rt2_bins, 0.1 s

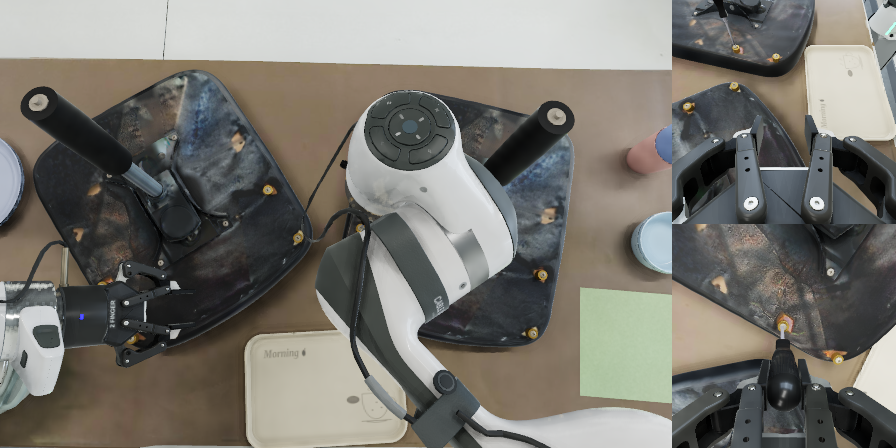R 568 -44 221, -1 0 -100, -94 -34 1, 26. L 422 224 231, 5 -73 -68, -100 -7 0, 45. Camera 450 15 874, 15 -1 -99, 1 -100 1

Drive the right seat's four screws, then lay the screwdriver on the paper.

0 128 128 128 128 128 108 255 128 128 128 128 128 128 125
